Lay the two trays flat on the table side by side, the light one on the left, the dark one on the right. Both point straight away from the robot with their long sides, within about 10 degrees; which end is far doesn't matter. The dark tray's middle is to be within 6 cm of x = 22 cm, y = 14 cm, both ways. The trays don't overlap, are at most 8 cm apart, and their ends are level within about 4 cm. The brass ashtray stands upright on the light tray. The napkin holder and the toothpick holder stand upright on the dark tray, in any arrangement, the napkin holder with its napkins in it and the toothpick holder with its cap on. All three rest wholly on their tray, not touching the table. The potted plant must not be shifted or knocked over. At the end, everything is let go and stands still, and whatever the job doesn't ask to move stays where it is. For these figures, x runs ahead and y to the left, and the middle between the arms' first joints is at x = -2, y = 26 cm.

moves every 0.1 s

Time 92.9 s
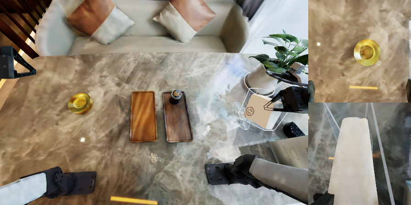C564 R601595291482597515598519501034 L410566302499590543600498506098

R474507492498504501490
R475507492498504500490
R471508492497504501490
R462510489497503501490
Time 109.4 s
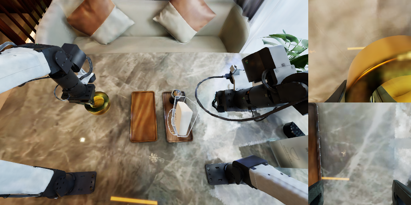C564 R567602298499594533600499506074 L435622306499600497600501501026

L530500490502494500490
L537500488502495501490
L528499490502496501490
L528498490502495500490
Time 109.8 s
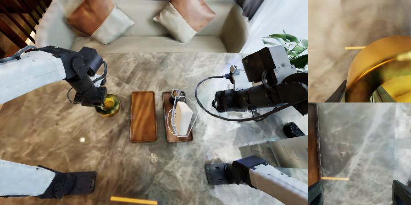C564 R567602298499594533600499506074 L446622303499600496600501501026

L529499491502495500490
L536499490502495501490
L528499493502496501490
L528499495502495501490
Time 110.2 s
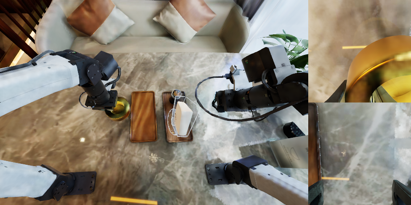C564 R567602298499594533600499506074 L457622300499600497600501501026

L531499497502495501490
L538501495502495501490
L529502495501497501490
L527503495500495501490
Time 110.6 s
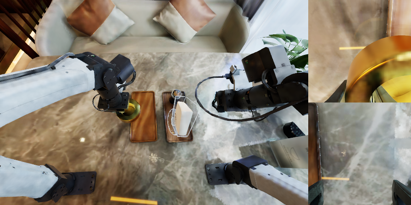C564 R567602298499594533600499506074 L467621298499600498600501500026

L526502496501495501490
L529502496501495502490
L527502494501497502490
L520504496501496502490
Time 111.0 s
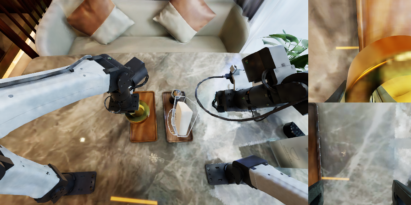C564 R567602298499594533600499506074 L478622296500600498600500502026

L513506498500496502490
L509507498500496502490
L509507499501497502490
L506505500501498501490
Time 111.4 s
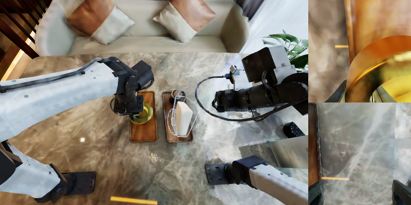C564 R567602298499594533600499506074 L481623295499600497600501504026

L504506501
L502508503
L502510503
L501513502
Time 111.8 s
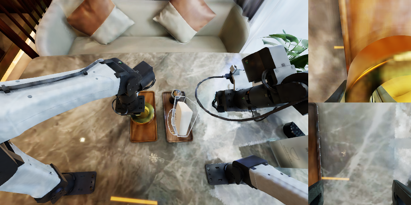C564 R567602298499594533600499506074 L482624296500600498600500504026

L500513500
L499511498
L498510497500498502490
L497509497500498503490
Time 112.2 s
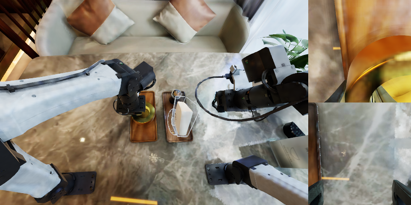C564 R567602298499594533600499506074 L483625296501600499600499504026

L497509497500499503490
L496509497
L496507497
L497504499
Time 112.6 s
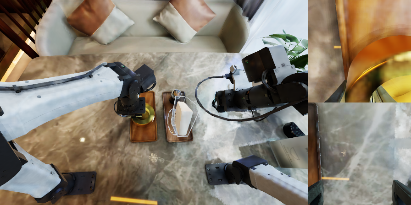C564 R567602298499594533600499506074 L482627295499600498600501505026

L498501501
hold
hold
hold
